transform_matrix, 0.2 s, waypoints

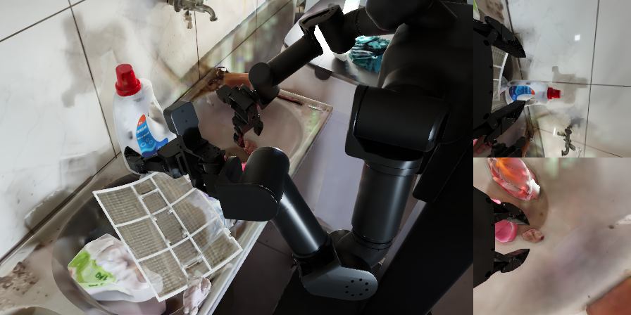R 462 -148 -100, 4 -32 -95, -38 -88 28, 64. L 480 325 284, 93 -27 -26, -27 -96 1, 105. Camera 1 770 868, 34 -60 -72, -87 -49 0
right matrix: 0.925 -0.379 0.038 0.462 -0.348 -0.882 -0.317 -0.148 0.153 0.280 -0.948 -0.100; gripper: 0.064
left matrix: 0.258 -0.275 0.926 0.480 -0.060 -0.961 -0.268 0.325 0.964 0.013 -0.265 0.284; gripper: 0.105

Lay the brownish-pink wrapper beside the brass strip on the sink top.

right matrix: 0.924 -0.380 0.036 0.460 -0.350 -0.881 -0.320 -0.149 0.154 0.283 -0.947 -0.109
